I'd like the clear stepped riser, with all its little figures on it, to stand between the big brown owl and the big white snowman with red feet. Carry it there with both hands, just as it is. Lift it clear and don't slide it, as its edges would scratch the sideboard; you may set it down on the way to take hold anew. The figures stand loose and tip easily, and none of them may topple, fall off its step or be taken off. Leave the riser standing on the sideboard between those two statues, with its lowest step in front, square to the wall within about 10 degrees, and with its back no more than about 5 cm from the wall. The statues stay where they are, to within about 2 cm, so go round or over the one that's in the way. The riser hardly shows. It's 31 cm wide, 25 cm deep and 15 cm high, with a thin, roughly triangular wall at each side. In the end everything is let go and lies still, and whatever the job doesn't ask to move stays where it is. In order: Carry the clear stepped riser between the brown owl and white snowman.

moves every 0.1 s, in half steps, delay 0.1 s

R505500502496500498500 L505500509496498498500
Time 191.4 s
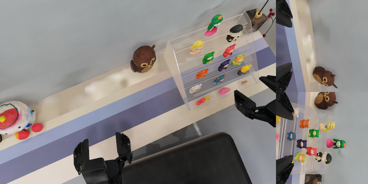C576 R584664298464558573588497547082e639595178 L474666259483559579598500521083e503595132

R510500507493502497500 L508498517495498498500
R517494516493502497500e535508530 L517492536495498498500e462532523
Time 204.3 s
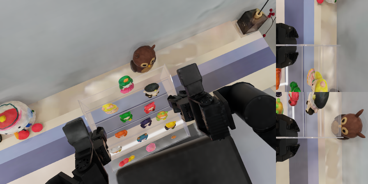C576 R532683288483590540592500540003e614628231 L463681258481587546592499539003e429577174

R436504468e464502517 L436504466
R432502475 L436504472
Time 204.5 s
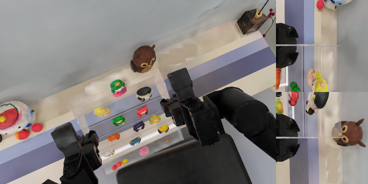C576 R526683285483590540592500540003e610628231 L457681256481587546592499539003e428571173

R433502479 L433504477
R436502492 L436504492
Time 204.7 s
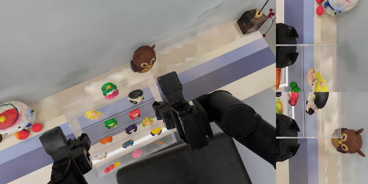C576 R519683283483590540592500540003e605628232 L451681254481587546592499539003e427565173

R437502503e455496539 L438502501
R446500518e466494562 L444500517
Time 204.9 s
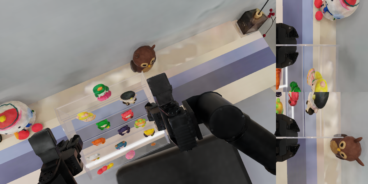C576 R513683283483590540592500540003e600628234 L445681253481587546592499540003e426562174

R451498531 L452500529
R462500536 L461502535
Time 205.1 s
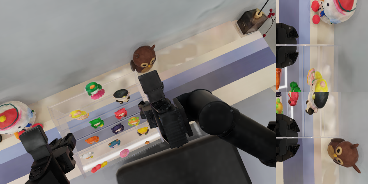C576 R508683285483590539592500540003e597628240 L440681255481587546592499540003e426561174

R469502537e478486556 L467502536
R475504533e485486555 L474504534
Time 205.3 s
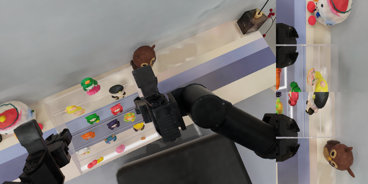C576 R505683288483590539592500540003e595627245 L436681258481587546592499539003e426563175

R479504532 L477506532
R484508528 L482508527
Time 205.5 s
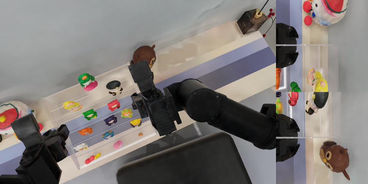C576 R503684292483590540592500540003e593625249 L434682262481587546592499539003e426565175

R485508524 L483510523
R489508519e496486540 L487510520
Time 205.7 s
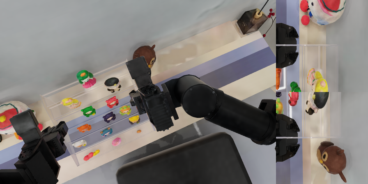C576 R501685294483590540592500540003e592624252 L433683264481587546592499539003e426568175

R490508518e501486542 L488508517
R492508514 L493508512
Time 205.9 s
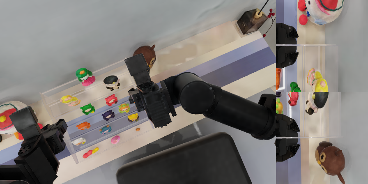C576 R500685296483590539592500540003e592623255 L432684266481587546592499539003e427570176

R493510510 L492510508500498500498
R496510505 L496510505
